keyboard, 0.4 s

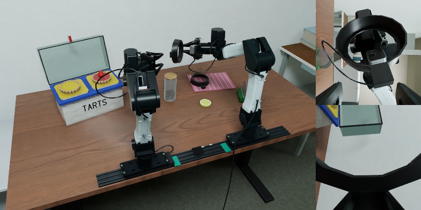R 127 618 1283, -98 8 20, -3 -97 24, 26. L 14 603 1129, 74 1 68, 0 -100 1, 53. Camera 922, 0 61 79, 100 0 0

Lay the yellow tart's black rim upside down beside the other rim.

R> d81 f31 s43 k26 e18 l1 x15 L> a15 f1 s10 i2 q1 j2
